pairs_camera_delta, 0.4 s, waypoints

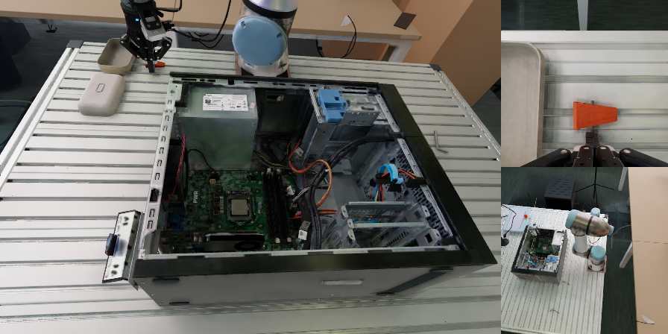R -273 -276 751, -10 59 80, 99 2 12, 2. Camera 483, 10 -59 -80

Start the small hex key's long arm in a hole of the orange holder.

position x=+0 y=-1 z=+1 rotation rx=+0.0 ry=+0.0 rz=-0.2 grip=-1
